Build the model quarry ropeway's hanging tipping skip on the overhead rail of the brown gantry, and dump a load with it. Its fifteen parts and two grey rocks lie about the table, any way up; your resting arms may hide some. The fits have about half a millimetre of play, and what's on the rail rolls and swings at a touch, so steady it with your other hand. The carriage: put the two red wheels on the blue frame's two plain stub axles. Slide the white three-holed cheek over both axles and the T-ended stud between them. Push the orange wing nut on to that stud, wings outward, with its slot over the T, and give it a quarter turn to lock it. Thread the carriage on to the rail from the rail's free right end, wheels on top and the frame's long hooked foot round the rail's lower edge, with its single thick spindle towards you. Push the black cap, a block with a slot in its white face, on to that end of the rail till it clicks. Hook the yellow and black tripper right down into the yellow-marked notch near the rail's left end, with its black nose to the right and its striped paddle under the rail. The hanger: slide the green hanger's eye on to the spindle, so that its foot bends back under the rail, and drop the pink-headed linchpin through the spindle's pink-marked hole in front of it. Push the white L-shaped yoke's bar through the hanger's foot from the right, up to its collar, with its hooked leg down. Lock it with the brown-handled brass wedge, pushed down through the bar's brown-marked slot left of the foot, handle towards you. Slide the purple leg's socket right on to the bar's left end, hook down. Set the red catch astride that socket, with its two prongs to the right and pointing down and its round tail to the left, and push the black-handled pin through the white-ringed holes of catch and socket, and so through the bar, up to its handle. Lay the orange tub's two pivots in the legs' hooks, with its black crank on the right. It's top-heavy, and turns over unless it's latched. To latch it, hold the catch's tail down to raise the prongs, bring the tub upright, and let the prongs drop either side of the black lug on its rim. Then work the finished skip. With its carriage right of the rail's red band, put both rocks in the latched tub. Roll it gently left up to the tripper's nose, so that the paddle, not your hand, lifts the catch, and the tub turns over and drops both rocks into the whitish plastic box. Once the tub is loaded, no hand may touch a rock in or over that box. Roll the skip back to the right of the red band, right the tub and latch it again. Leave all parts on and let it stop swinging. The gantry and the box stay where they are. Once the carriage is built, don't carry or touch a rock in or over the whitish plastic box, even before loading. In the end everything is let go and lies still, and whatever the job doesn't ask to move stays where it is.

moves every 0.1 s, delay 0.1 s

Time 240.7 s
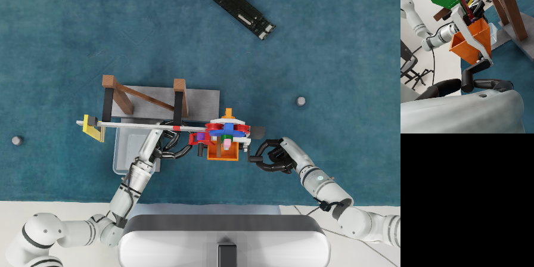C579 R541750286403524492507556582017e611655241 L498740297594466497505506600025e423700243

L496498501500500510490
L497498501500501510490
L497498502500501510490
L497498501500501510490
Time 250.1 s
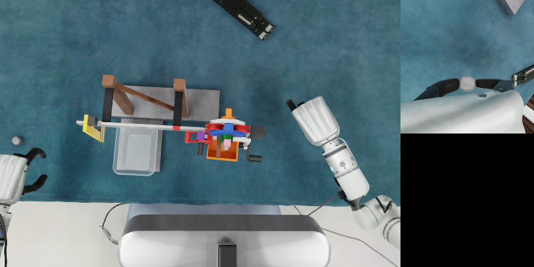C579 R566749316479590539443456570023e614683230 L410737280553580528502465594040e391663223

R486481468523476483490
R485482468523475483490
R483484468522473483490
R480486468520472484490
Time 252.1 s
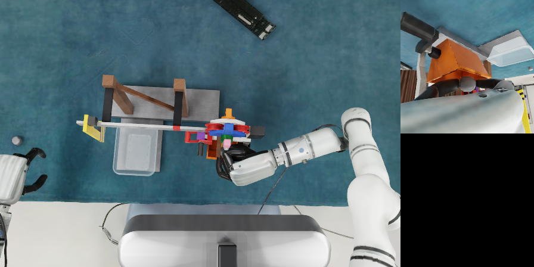C579 R519739290447564555428500431023e586681256 L410737280553580528502465594040e391663223

R500500500500500500519 L493507504497496501489
R500500500500500500519 L485514508495493502489
R500500500500500500507 L476522515493489504500
L470528519491485505500
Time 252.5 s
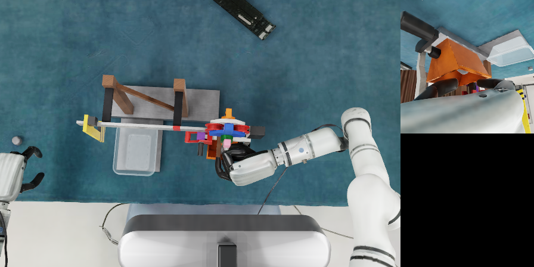C579 R519739290447564555428500431028e586680256 L405741282549582528496470595036e392663224

R503495496 L466532522489483504500
R507490492 L465534523488482504500
R520485487496505502500 L463534523488482505500
R530483484492510504500 L465533523489483504500
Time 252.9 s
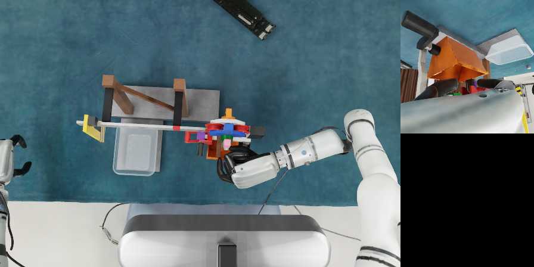C579 R521736287447564555427499431029e591677255 L390754291536590525474484595036e394664230

R541490490486519509500 L468531521490484504500
R546498497482526513500 L473528519491485503500
R549503498480528515500 L479523515492488502500
R548502498479528515500 L483520513493490501500
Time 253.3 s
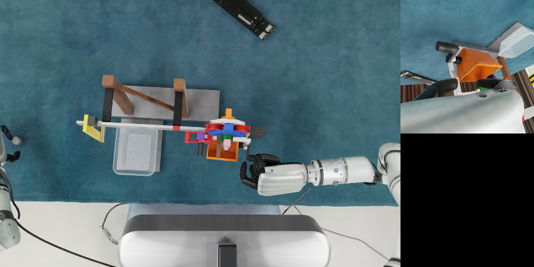C579 R537733284453569555413476457029e606675244 L376766299525595518454495589036e399669237

R548502498479528515500 L488515510495493501500
R548502498480528515500 L492511508497495501500
R548502498480528515500 L496506505498497500500
R548502498480529514500 L501502503
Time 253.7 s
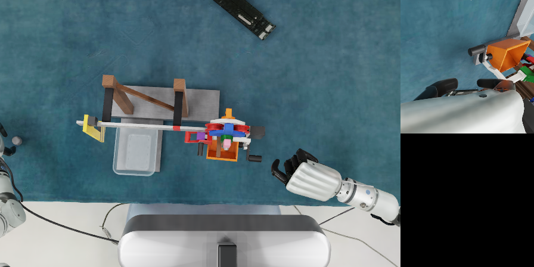C579 R556734283459576550414450504029e616680228 L371772302521597514445500584036e402672241

R549502499480529514500 L502500502
R549503498479528515500 L501499501
R549503498479528514500
R548502498479528514500
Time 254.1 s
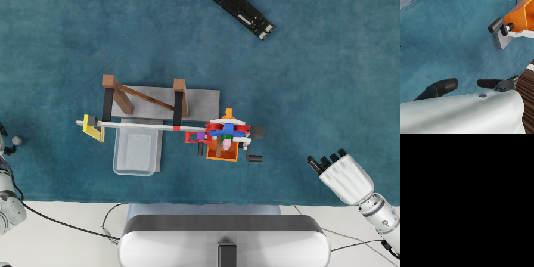C579 R576735283461581543437442552029e623677213 L371772302522597514445500583035e403672241

R545502498481526513500
R542502498482524512500
R535502498485520510500
R530501498487517508500
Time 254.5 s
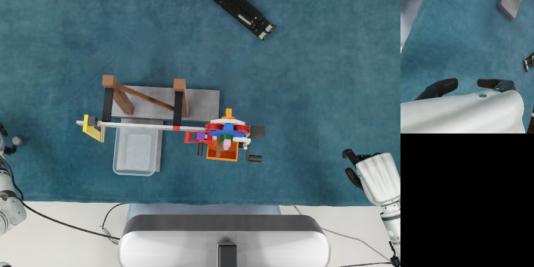C579 R594736282459584535472452583029e626668204 L371772303522597514445500583035e403672241

R521501498490513506500
R516500499493510505500
R508501499496505503500
R503500499
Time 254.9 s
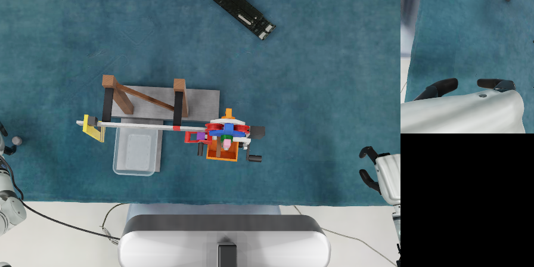C579 R602736282458585532491461592029e626662201 L371772303522597514445500583035e403672242

hold
hold
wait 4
L501507501
L503513502
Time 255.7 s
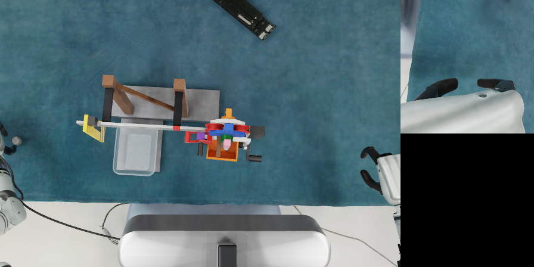C579 R602736282458585531492462592029e626661201 L371772303521597514445500583035e403673242

L504517501
L502517500
L502514499
L502513499
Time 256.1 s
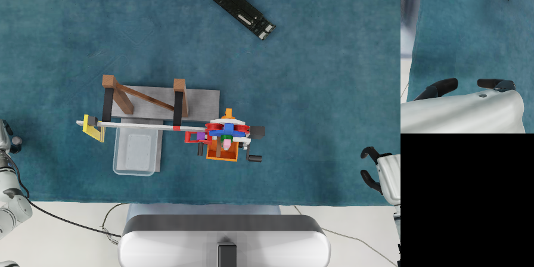C579 R602736282458585531492462592029e626661201 L372778304521597514445500584035e405678242

L500508499500500500476
L499503498500500500476
L499501498500500500491
L499501498500500500491
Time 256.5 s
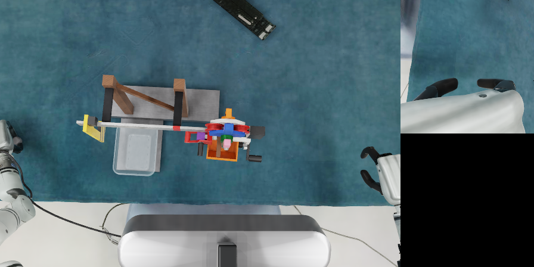C579 R602736282458585531492462592029e626661201 L373780304522597514446500584023e406681241

L499501498500500500491
L499493498
L499485499
L498479502
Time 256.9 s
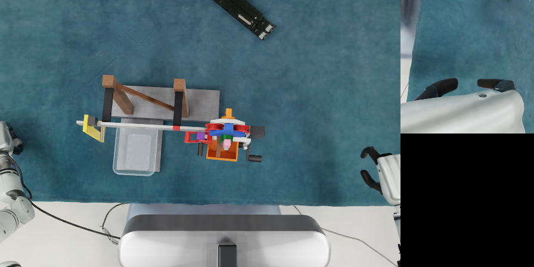C579 R602736282458585531492462592029e626661201 L373779303522597513446501584023e405679241

L498477503
L499486502
L499494502
hold
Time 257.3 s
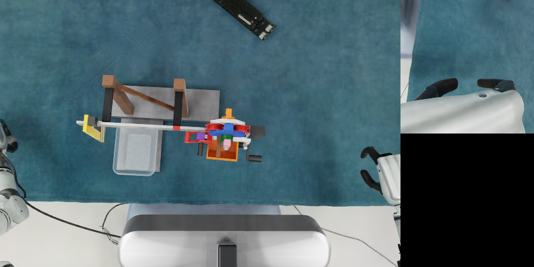C579 R602736282458585531492462592029e626661201 L373773304522597514446500584023e404672242

hold
hold
L508497496500506502490
L517495492499512504490
L528491485498520506490
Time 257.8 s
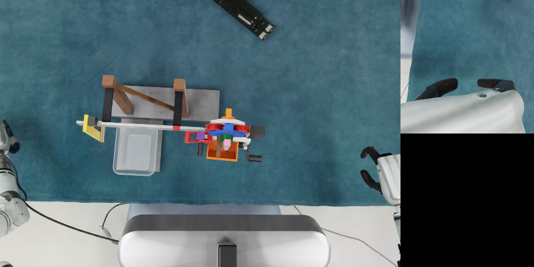C579 R602736282458585531492462592029e626661201 L375772303521597512451500587023e403671242

L535488481497526508490
L542486478498529509490
L545485477499530509490
L548484475501529508490
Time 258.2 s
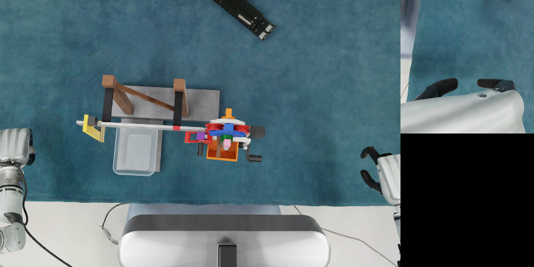C579 R602736282458585531492462592029e626661201 L391768294512599502486500599023e401667241

L549484474502528507490
L552484474504527506490
L552484474506525506490
L553485474508523505490
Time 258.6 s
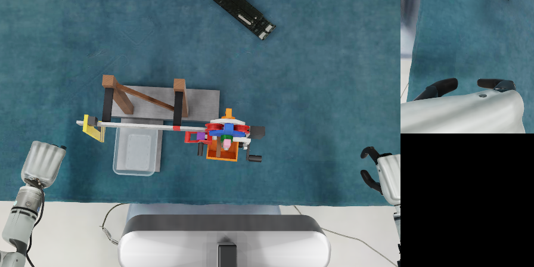C579 R602736282458585531492462592029e626661201 L412761283500600503527497596023e401665240

L554486474509522505490
L555486475511520504490
L556485477512518503490e499522493
L556485480513516502490e501526493
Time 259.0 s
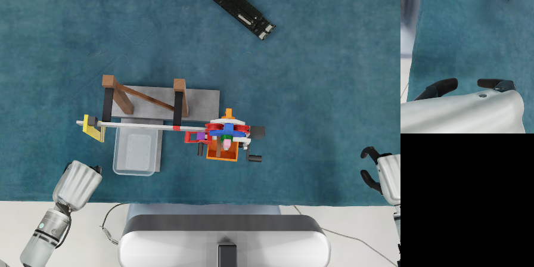C579 R602736282458585531492462592029e626661201 L433755273493598520556488582023e401671239

L557485483514515502490
L557486487516515503490
L558486489516514503490
L559485495517514504490
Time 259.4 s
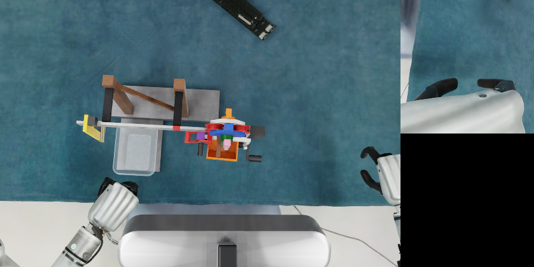C579 R602736282458585531492462592029e626661201 L456749267493590543575476562023e404683238

L561485499517514505490
L562485505517516507490
L561486509516517507490
L559486515516518508490e526495524
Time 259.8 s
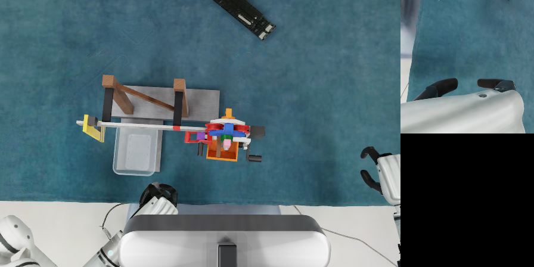C579 R602736282458585531492462592029e626661201 L480743268496576565588472538023e414690243

L558487518515518509490e527486528
L556487523513520509490
L554487526511521509490
L546488527510519509490
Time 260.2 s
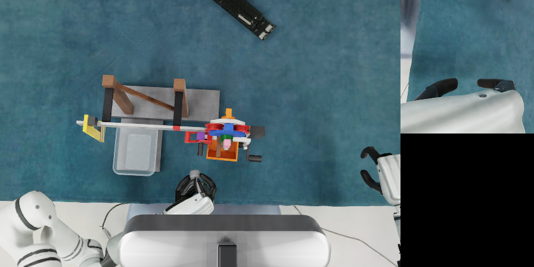C579 R602736282458585531492462592029e626661201 L504738276508562578597479507023e426684254

L541490526508518507490
L527499526505512505490
L515507525504506502490
L507512516
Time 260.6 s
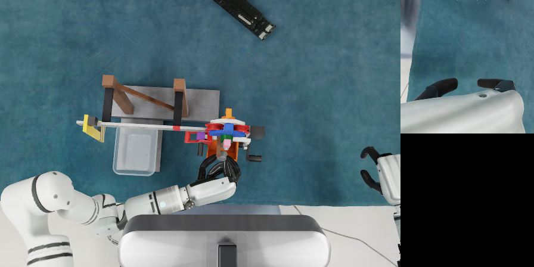C579 R602736282458585531492462592029e626661201 L517736287519556581598487485023e437673262

L504512507
L503507502
L501503500
hold
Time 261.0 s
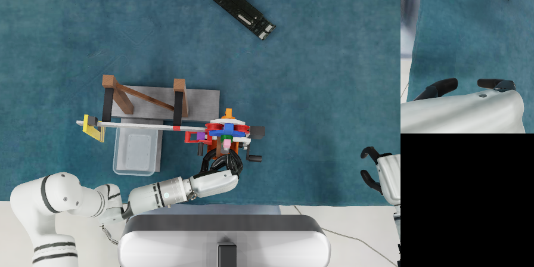C579 R602736282458585531492462592029e626661201 L519740290521555581598487484023e439676262

hold
L500500500500500500519
L500500500500500500519
L500500500500500500508
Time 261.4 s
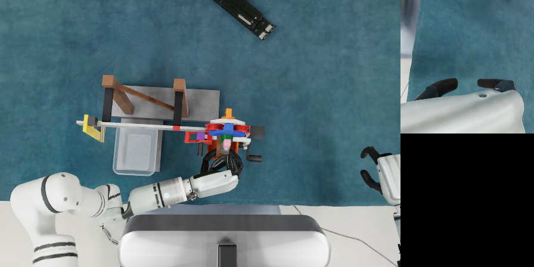C579 R602736282458585531492462592029e626661201 L519740290521555581598487484026e439676262

hold
hold
hold
hold
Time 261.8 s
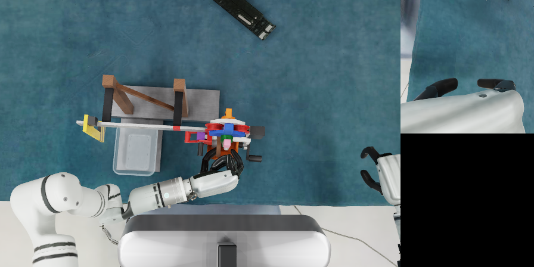C579 R602736282458585531492462592029e626661201 L519740290521555581598487484029e439676262

hold
hold
L498494492
L496487483
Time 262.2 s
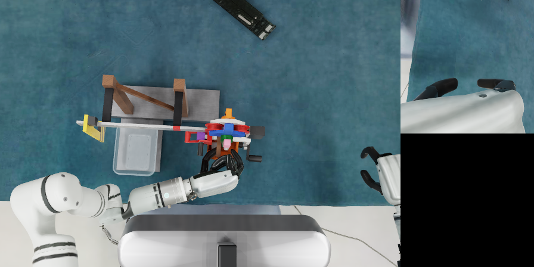C579 R602736282458585531492462592029e626661201 L519740289521555581598487484029e438676262

L481487479494497494500
L467490479488494488500
L454498484484492483500
L448502490481490480500
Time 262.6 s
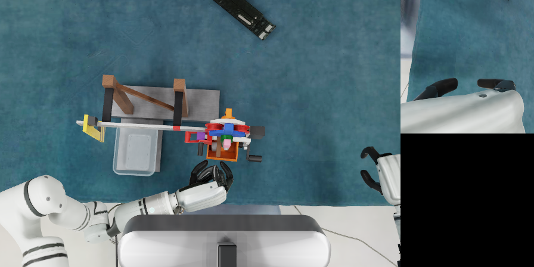C579 R602736282458585531492462592029e626661201 L510735281524561575596474491029e430676259

L444506494480489482500
L445505494480489482500
L443505497481488484500
L443505498481488486500
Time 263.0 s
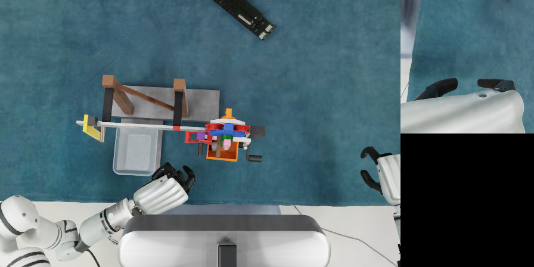C579 R602736282458585531492462592030e626661201 L488738278532575558585450517029e416683250

L442505500481487489500
L441505502480486490500
L440504505481484491500
L439502506483483492500e476482479
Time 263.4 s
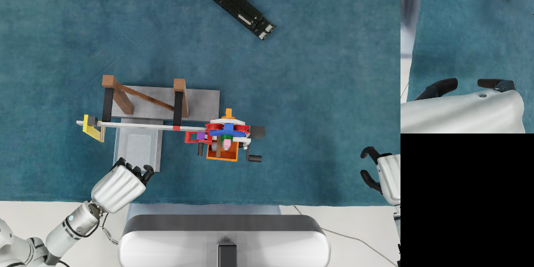C579 R602736282458585531492462592030e626661201 L465740278537584540570446547029e406680241

L439501505484481492500e477480478
L439500506484480493500
L440498505485480491500
L440497504487480490500
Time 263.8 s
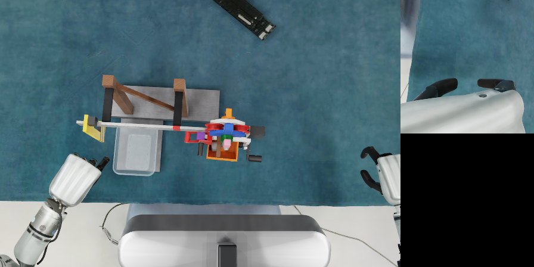C579 R602736282458585531492462592030e626661201 L441740280540587529546453575029e398673234

L445497502489481489500
L450495500491482489500
L459495500493485491500
L465495499494488491500
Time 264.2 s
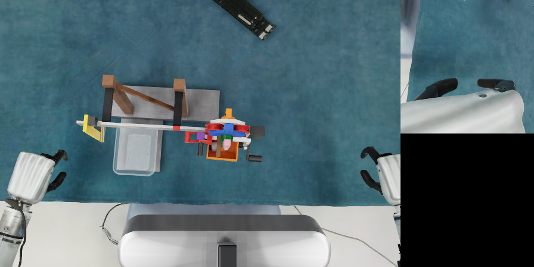C579 R602736282458585531492462592030e626661201 L420738281548584527517461591029e393666228

L475496499496491492500
L479497499498493496500
L490498500499497498500
L496499500
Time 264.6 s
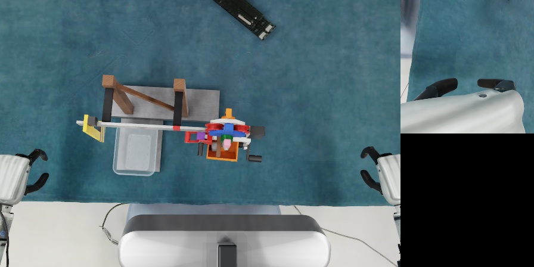C579 R602736282458585531492462592030e626661201 L411737280553580528503465594029e392664225

hold
hold
R490498502501498495500
R479495503501495491500
R462489505502491488500
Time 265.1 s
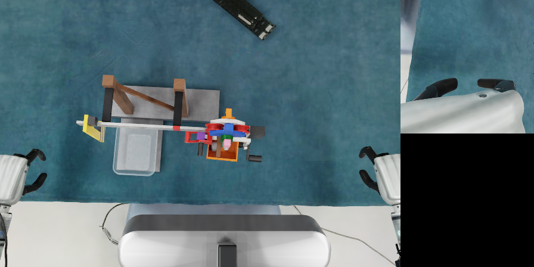C579 R600736282462587531488462592030e626661201 L410737280553580528502465594030e392663225

R453487507502489483500
R446485506503487482500
R444485505504485481500
R444486504507483480500
